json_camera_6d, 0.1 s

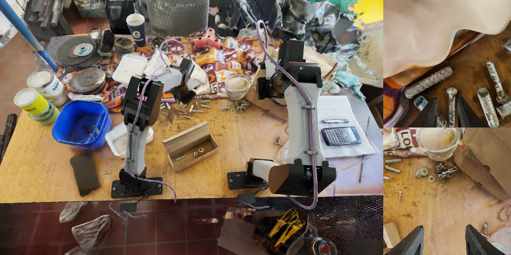R 254 -126 736, -3 -1 100, 100 -7 2, 37. L -27 -131 1019, 13 29 95, 78 56 -28, 18. Camera 874, 0 -45 -89
{"right": {"position": [0.254, -0.126, 0.736], "rotation": [-0.066, -0.998, -0.015, 0.998, -0.066, 0.024], "gripper": 0.037}, "left": {"position": [-0.027, -0.131, 1.019], "rotation": [0.612, -0.776, 0.153, 0.780, 0.560, -0.281], "gripper": 0.018}}

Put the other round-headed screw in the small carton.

{"right": {"position": [0.254, -0.127, 0.736], "rotation": [-0.066, -0.998, -0.015, 0.997, -0.066, 0.025], "gripper": 0.038}, "left": {"position": [-0.027, -0.122, 1.028], "rotation": [0.614, -0.772, 0.165, 0.779, 0.559, -0.283], "gripper": 0.017}}
